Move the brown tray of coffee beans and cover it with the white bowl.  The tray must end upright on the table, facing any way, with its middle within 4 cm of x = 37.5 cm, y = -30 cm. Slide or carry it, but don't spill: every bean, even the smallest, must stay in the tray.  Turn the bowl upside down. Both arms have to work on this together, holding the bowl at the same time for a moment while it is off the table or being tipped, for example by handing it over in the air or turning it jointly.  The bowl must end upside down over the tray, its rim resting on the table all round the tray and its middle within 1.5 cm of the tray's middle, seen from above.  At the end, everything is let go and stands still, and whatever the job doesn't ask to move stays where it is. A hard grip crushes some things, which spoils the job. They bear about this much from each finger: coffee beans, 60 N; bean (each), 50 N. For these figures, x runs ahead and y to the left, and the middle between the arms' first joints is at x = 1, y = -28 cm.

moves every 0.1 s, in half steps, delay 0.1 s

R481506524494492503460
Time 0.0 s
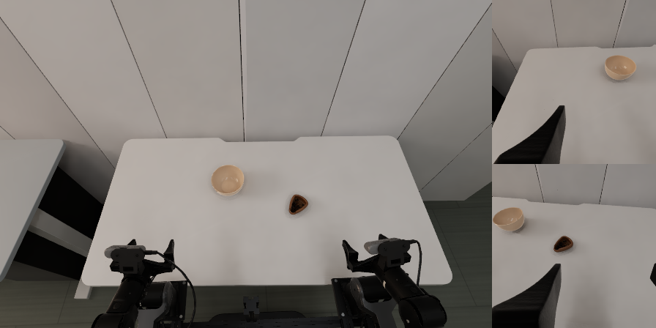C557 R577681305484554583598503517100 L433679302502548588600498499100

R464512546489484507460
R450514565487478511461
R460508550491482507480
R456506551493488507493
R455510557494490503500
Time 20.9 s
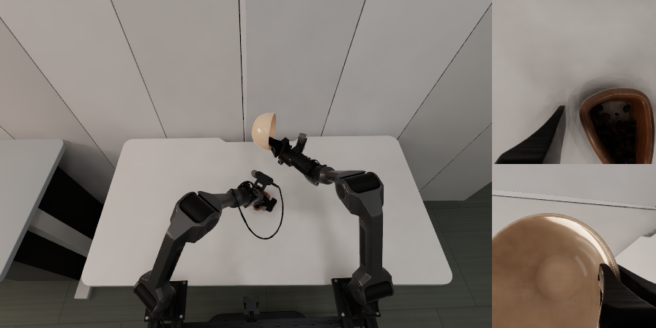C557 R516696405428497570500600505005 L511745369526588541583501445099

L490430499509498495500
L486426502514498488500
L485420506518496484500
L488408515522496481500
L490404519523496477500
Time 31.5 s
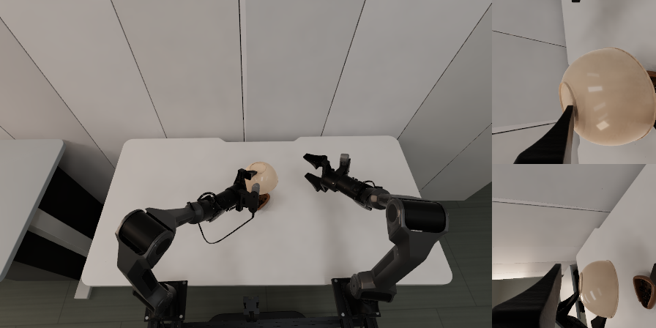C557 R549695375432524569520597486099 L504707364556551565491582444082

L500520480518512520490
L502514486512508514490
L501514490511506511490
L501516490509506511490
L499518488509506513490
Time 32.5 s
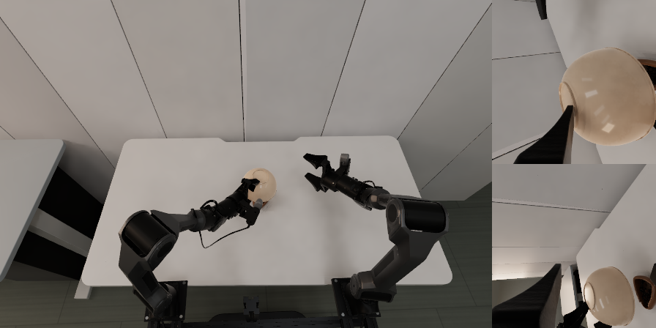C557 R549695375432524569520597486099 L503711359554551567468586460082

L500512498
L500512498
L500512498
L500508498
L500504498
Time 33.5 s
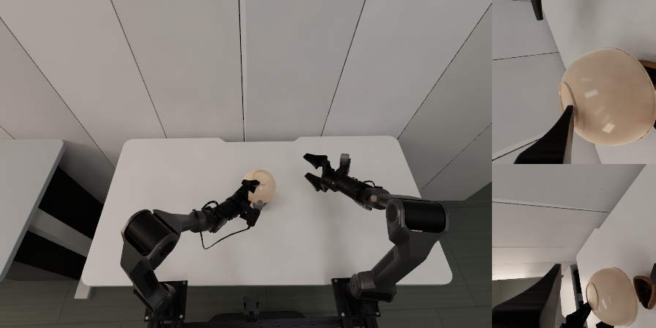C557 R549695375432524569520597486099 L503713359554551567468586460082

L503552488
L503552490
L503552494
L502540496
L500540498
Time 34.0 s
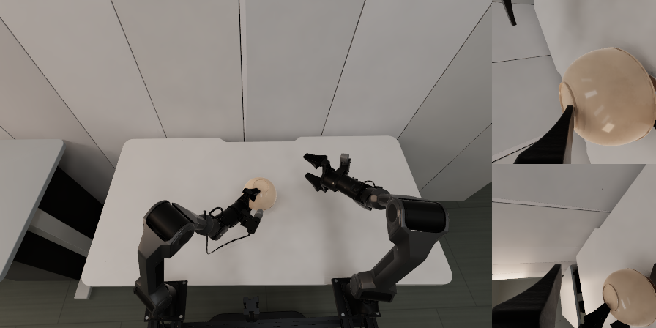C557 R549695375432524569520597486099 L504725356554551567467586461082

L502538500
L502538500
L500524500
L502518502
L502516502
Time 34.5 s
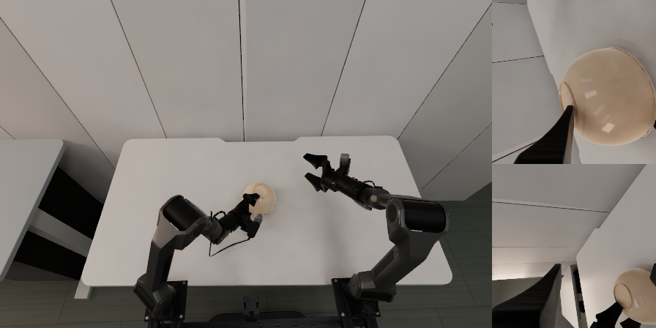C557 R549695375432524569520597486099 L504733356554551567467586461082

L502518502
L502516504
L504514504
L504512504
L505510507
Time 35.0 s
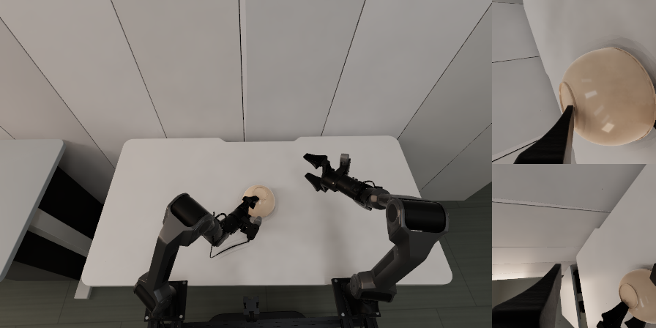C557 R549695375432524569520597486099 L503738355554552566467585460082

L505504507
L503502506
L504500504
L504500504
L502500504
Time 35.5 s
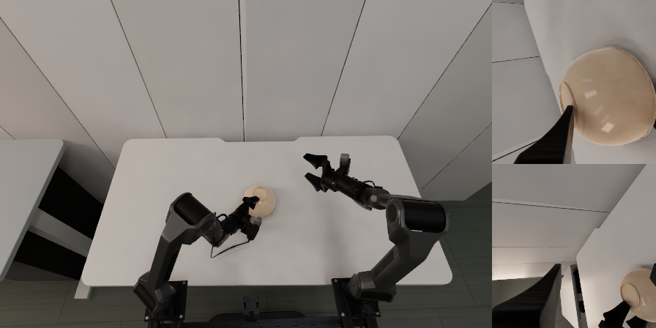C557 R549695375432524569520597486099 L504738356554551567467586461082

L502500504
hold
hold
hold
L500502500498500500514
L500502498498502500514
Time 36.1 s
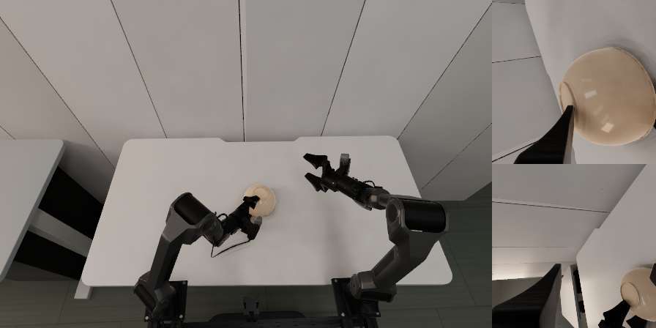C557 R549695375432524569520597486099 L504738356555550567468586462082

L500502498498502500511
L500504496
L498504496
L498504498
L489500487
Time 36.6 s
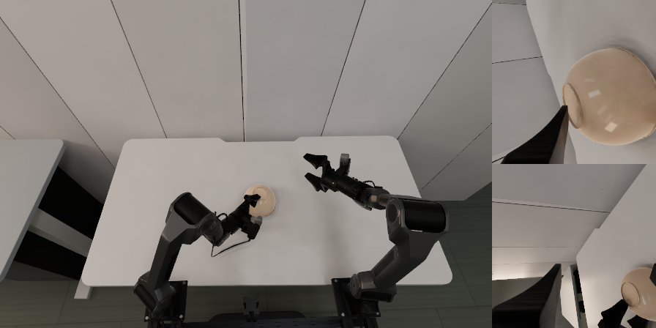C557 R549695375432524569520597486099 L504738356555550567468587462093

L481496476
L474484467
L472468464
L463438455502500498507
L458410449504500496507
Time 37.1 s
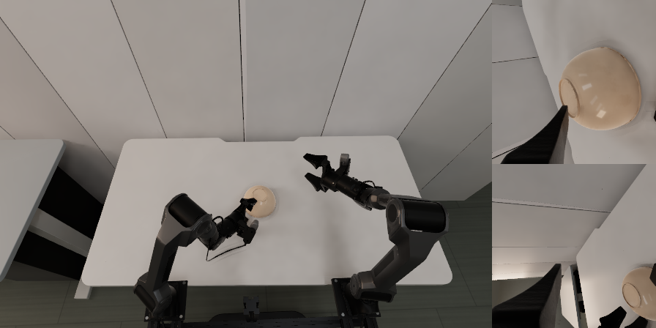C557 R549695375432524569520597486099 L500736351554552566466585460095

L468432462
L484466480
L495488493
L496494498
L496494498
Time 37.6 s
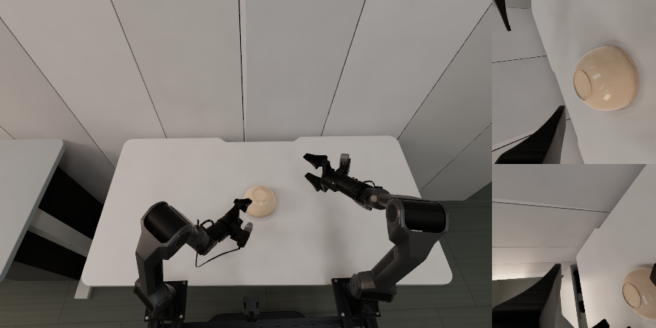C557 R549695375432524569520597486099 L496726346555551566467586461099

L498494498
L498494500
L500494500
L500496500
hold
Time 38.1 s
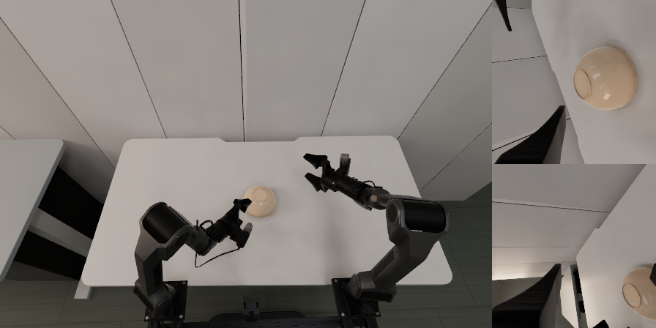C557 R549695375432524569520597486099 L496726345555551566467586461099

hold
hold
hold
hold
hold
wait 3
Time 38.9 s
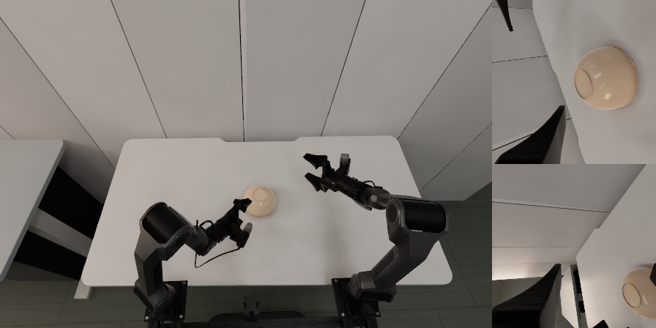C557 R549695375432524569520597486099 L496726345555550566468586461099

hold
hold
hold
hold
hold
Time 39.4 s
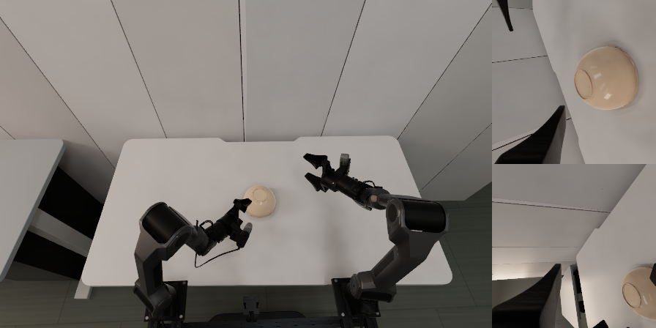C557 R549695375432524569520597486099 L496726345555550566468586461099

done
